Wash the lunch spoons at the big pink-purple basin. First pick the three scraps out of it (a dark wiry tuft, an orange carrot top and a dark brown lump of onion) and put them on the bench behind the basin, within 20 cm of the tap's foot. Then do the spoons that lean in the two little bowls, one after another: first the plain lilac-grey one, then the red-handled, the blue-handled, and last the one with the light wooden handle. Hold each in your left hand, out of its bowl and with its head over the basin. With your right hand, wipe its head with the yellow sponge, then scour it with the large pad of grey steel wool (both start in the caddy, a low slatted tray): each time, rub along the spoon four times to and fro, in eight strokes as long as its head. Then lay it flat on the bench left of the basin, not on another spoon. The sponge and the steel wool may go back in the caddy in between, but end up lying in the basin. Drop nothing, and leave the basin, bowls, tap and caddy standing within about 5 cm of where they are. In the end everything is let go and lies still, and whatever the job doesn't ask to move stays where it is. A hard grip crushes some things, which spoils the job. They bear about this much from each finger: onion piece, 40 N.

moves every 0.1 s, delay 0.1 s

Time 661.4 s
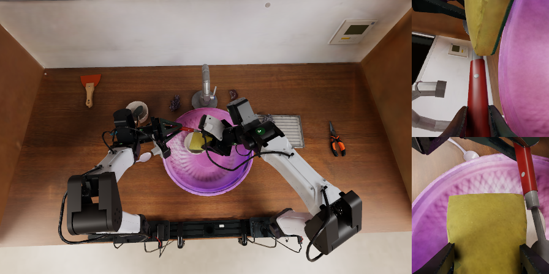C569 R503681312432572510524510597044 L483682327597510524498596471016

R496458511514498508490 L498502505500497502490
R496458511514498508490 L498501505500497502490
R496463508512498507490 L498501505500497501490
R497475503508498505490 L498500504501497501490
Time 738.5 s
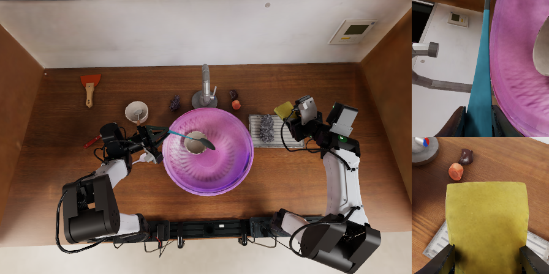C569 R580685338473567569590492543043 L470688327589511543502596471020

R515553497490514505490
R515553496490514506490
R517553499493515505490
R519561498492517505490
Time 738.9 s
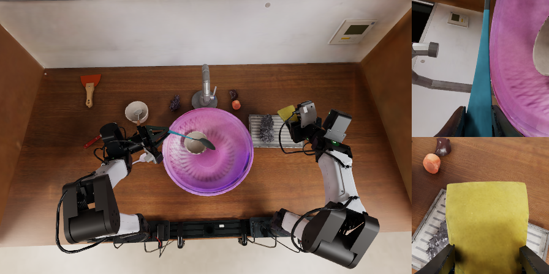C569 R586695340482567572595493531043 L470688327589511543502596471020

R513554494491514506490
R514553494491515505490
R516553496493516505490
R518561495492517505490
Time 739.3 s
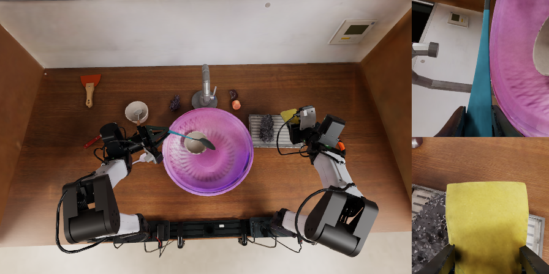C569 R591706342490566574598493519043 L470688327589511543502596471020

R512552490491514506490
R508549489492511505490
R507547491494509504490
R504554490493507504490
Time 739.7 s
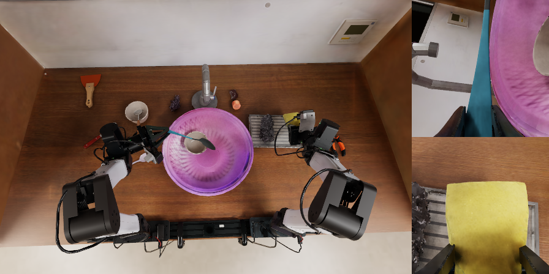C569 R595714343496566575599494511042 L470688327589511543502596471020

R500558486491506505490
R497544486492504505490
R496532486493503504490
R496522488495503503490
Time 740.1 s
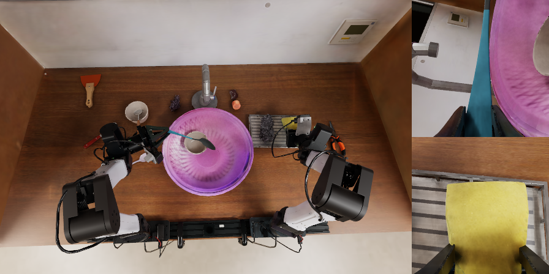C569 R596723343497569573600496508042 L470688327589511543502596471020

R497520488495503503490
R496521487494503504532
R496521487494503504532
R497517490496502503519
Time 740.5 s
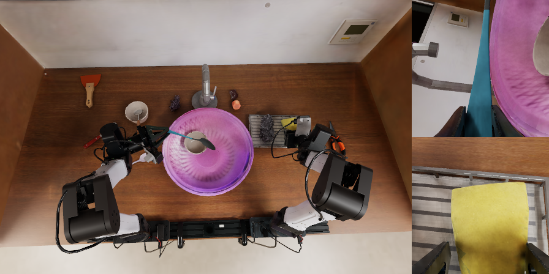C569 R595726341497570571600498507073 L470688327589511543502596471020

R498510494498501502500
R499504498
hold
hold
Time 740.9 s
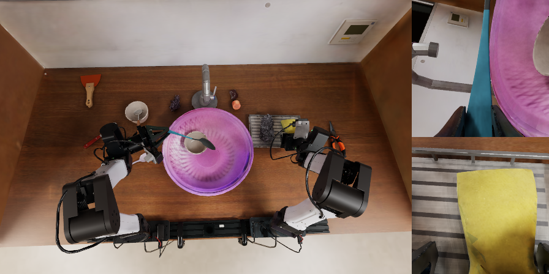C569 R595728340496571570600499506073 L470688327589511543502596471020

hold
R500483499
R500465499
R500439502501501499513
R504417512504502496513
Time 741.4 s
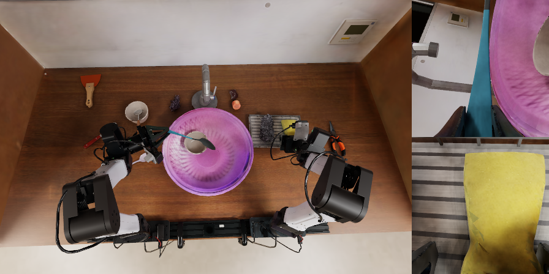C569 R592725334494577563600504505079 L470688327589511543502596471020

R507428518508502495507
R494445512507503494500
R477465498501503497500
R469467493500503497500
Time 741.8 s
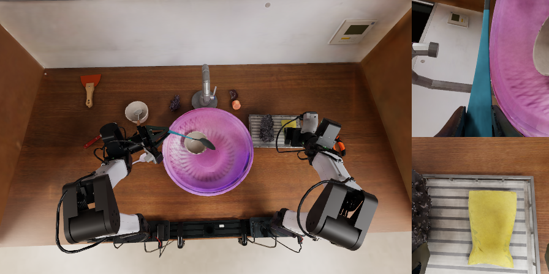C569 R591710335497577564600501503085 L470688327589511543502596471020

R469470492502505497500
R468479489502506497500
R468490486500506498500
R475495485499506499500
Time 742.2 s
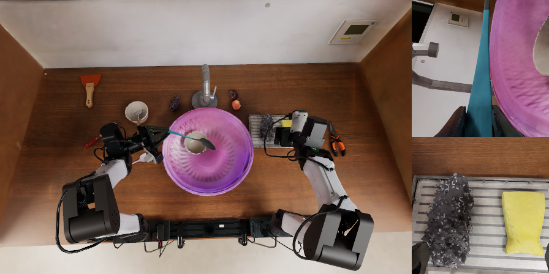C569 R578704333500577564600499502085 L470688327589511543502596471020

R481495488499506499500
R484493490500505499500
R485493491501504499500
R488493492501503499500
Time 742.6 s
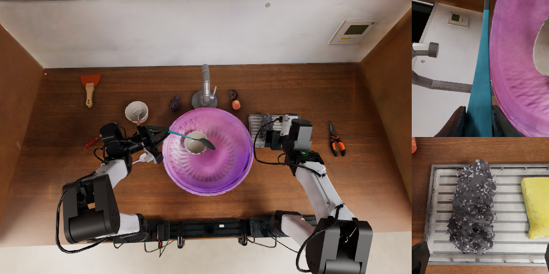C569 R572704330502578563600499498085 L470688327589511543502596471020

R490494493501503499500
R491493494
R491494494
R492493494501502499500
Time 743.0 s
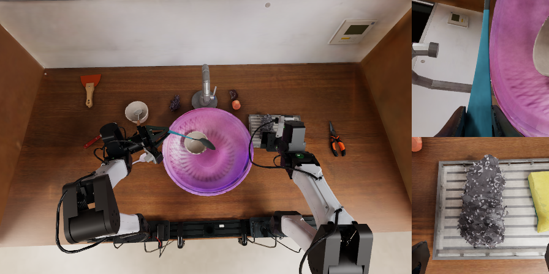C569 R569704328503578562600499496085 L470688327589511543502596471020

R492494494
R494493496
R496493497
R497494497
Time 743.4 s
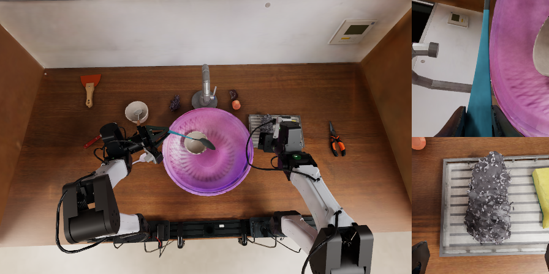C569 R567704327504579562600499495085 L470688327589511543502596471020

R498494497
R498494497
R498493497
R498494499
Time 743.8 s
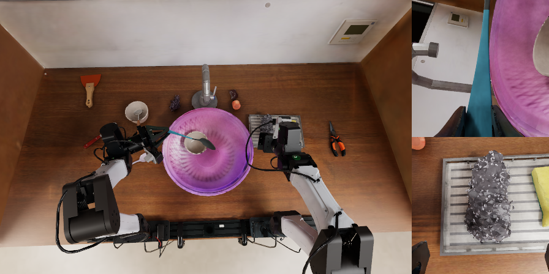C569 R567703327505578562600498495085 L470688327589511543502596471020

R499497499
hold
hold
hold
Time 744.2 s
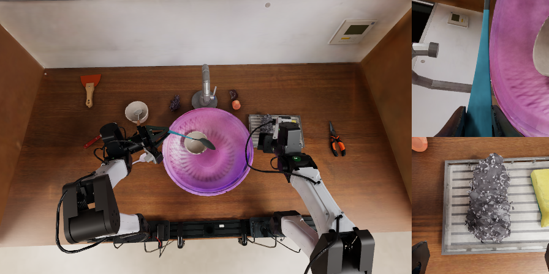C569 R567702326505578563600498495085 L470688327589511543502596471020

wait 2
R514500505503500500500
R528499509506500500500
R530499510506499500500
R519509518509497500500
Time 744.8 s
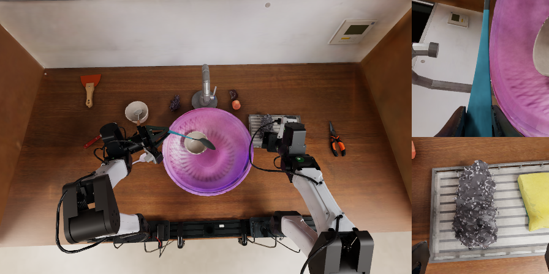C569 R574702328509575566599497489085 L470688327589511543502596471020

R508519527513496500500
R504527521508496500500
R492535513503497501500
R482531516505498501500
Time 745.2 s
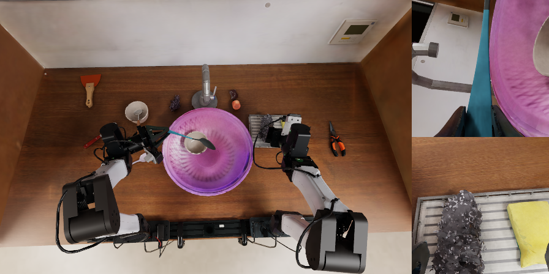C569 R577706338509562578599498490085 L470688327589511543502596471020

R477532516505499501500
R485528507
R495528503
R499524504500503500500
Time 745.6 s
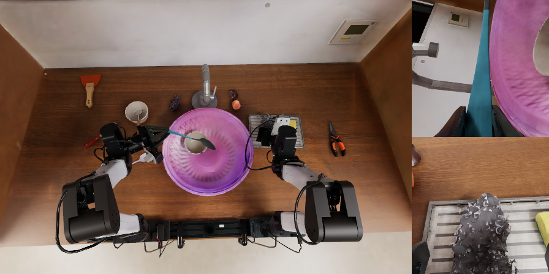C569 R570713342506558581600499493085 L470688327589511543502596471020

R498527503
R499522499
R500518499498501500495
R501515500500501500495
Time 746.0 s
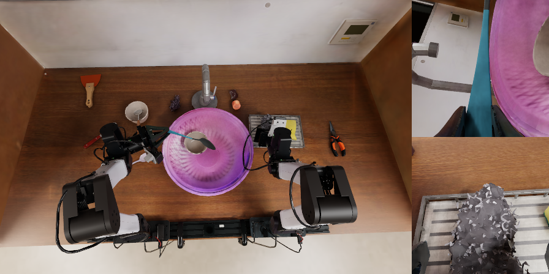C569 R570719343507557582600499492084 L470688327589511543502596471020

R500518499
R501519498
R500516499
R500515499
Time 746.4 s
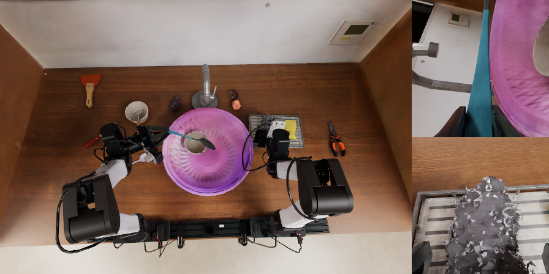C569 R570722344508557582600499491081 L470688327589511543502596471020

R500516498
R500514498
R501510498
R501506499
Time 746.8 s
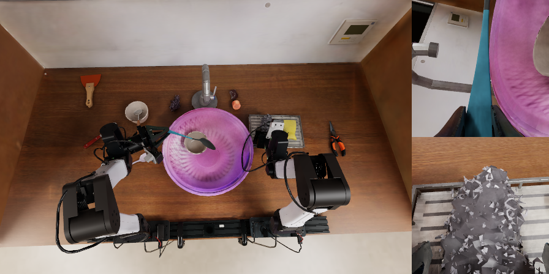C569 R569725343508557582600499491081 L470688327589511543502596471020

R500506499499500501495
R500505500499500501495
R500506500499500500495
R501505500499500500495
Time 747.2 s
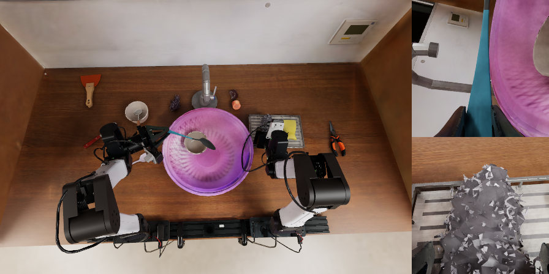C569 R569725343508558581600499491076 L470688327589511543502596471020

R500503500499500500495
R500501500500500500495
R500500501500500500495
R500500500500500500495
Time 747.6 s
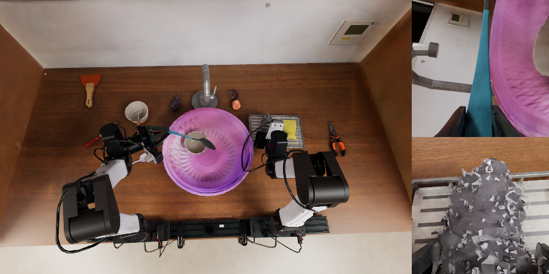C569 R570726343508558581600499491068 L470688327589511543502596471020

R500500500500500500495
R500500500500500500495
R500500500500500500495
R500500500500500500495
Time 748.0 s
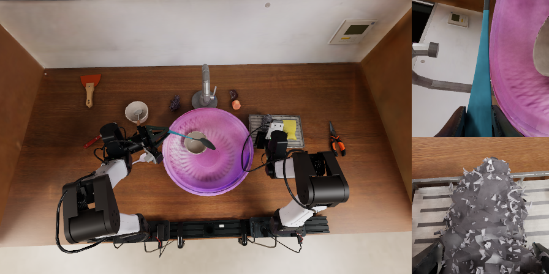C569 R570726343508558581600499491063 L470688327589511543502596471020

R500500500500500500495
R500500500500500500495
R500500500500500500495
R500500500500500500495
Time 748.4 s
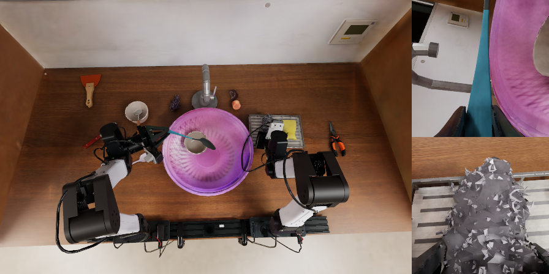C569 R570726343508558581600499491059 L470688327589511543502596471020

R500500500500500500495
R500500500500500500508
hold
hold
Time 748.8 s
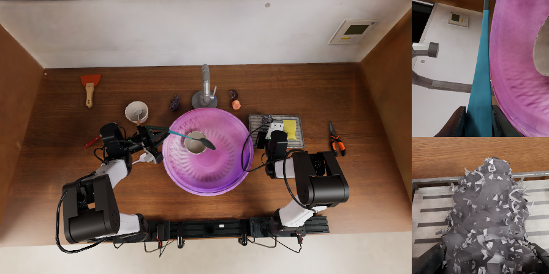C569 R570726343508558581600499491058 L470688327589511543502596471020

hold
R499483500500498500490
R498466499500497500490
R490443499502488500490
R483424503506481500490
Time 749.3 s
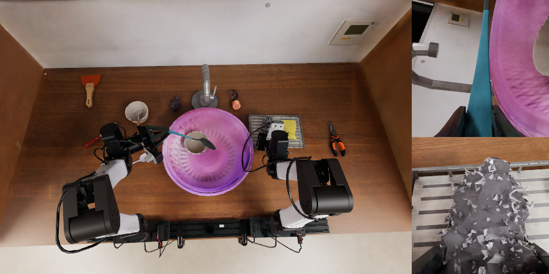C569 R569723338506565576600498493058 L470688327589511543502596471020

R478413507509475500490
R475412507509472500490
R473414504509470500490
R472415501508469500490
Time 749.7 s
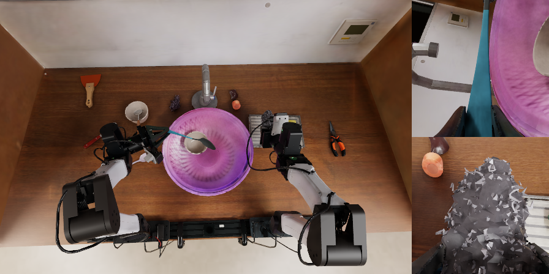C569 R564701337489566575599500515058 L470688327589511543502596471020

R468418498509468500490
R465421495510468500490
R460430490509468500490
R457437486509468500490
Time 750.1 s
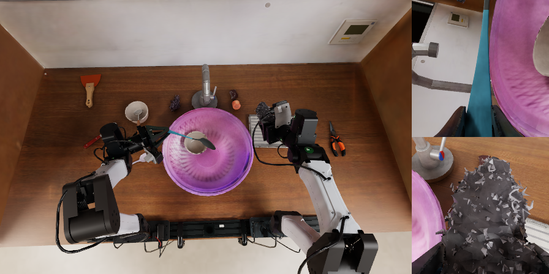C569 R556682335468566568591502541058 L470688327589511543502596471020

R454448484509470500490
R451456482509471500490
R457465483508476501490
R459471483507478501490
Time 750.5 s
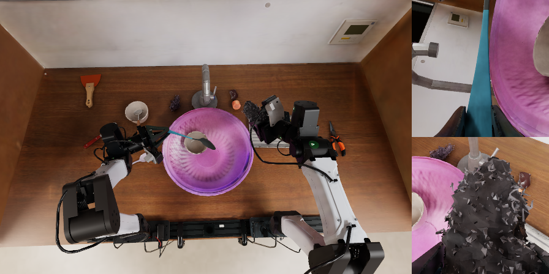C569 R544673330452565559578501563058 L470688327589511543502596471020

R457475481506479501490
R455478480506479501490
R455480479505480502490
R456483479504480502490
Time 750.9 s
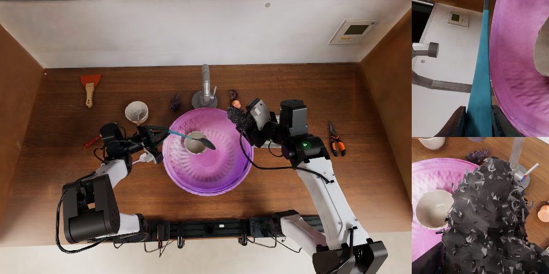C569 R531671324442565549565500576058 L470688327589511543502596471020

R456484479503480502490
R469485486503485502490
R469487485503485502490
R465488483503483502490
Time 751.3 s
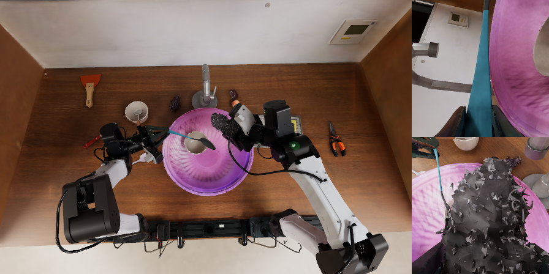C569 R520670320435565540553500585058 L470688327589511543502596471020

R459489480503481502490
R470501486503483502490
R482509491503485502490
R490514495503487502490
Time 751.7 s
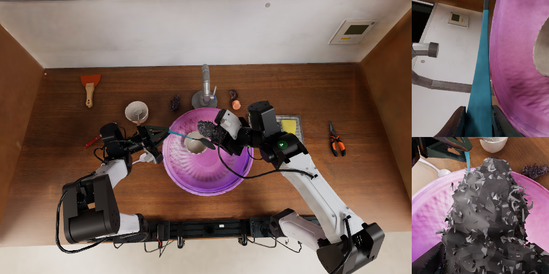C569 R511672316430564531540500592058 L470688327589511543502596471020

R493515492501489502490
R495514493501491502490
R496511493501493502490
R497511494501495502490
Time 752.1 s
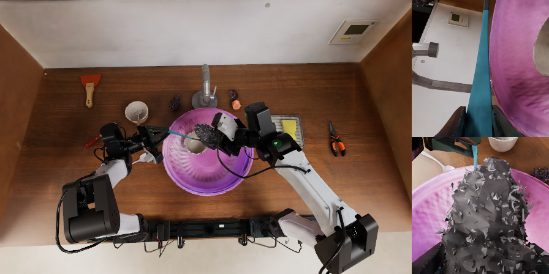C569 R510678316428564526534499594058 L470688327589511543502596471020

R497510495500496502490
R498509495500496502490
R498508495500496502490
R498508495500496501490
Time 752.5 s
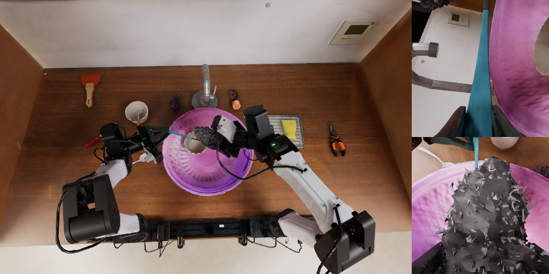C569 R510681315428564526533499594058 L470688327589511543502596471020

R498508495500496501490
R498506495500496501490
R498504495500496501490
R498503495500497501490
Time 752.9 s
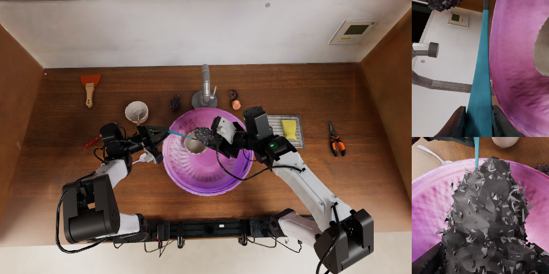C569 R509683316428564526533499594058 L470688327589511543502596471020

R498503495500497501490
R499503495500497501490
R499502495499497501490
R499502495500497501490
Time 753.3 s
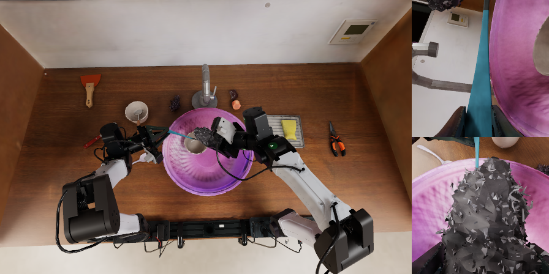C569 R509683315427563526533498595058 L470688327589511543502596471020

R499501496
R499501496
R500501497
hold
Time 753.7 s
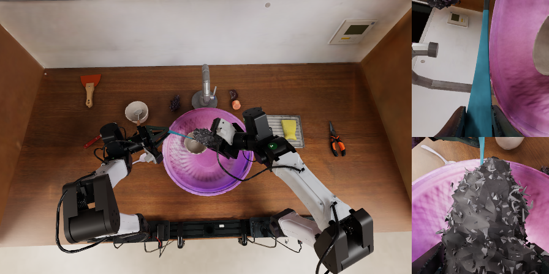C569 R509683315426563525531498595058 L470688327589511543502596471020

hold
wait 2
R507500497
R511500495
R514500495
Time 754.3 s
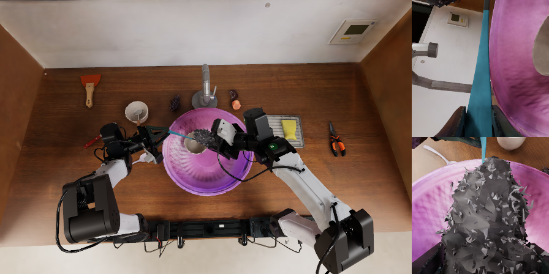C569 R510683314425562524530499595058 L470688326589511543502596471020

R514499496
R511499498
R510500499
R509501499
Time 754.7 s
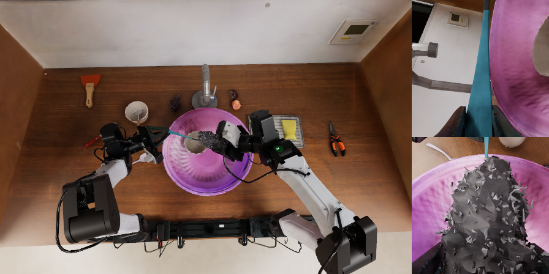C569 R513683312425562524529499596058 L470688326589511543502596471020

R510501498
R511501498
R509501499
R506500501
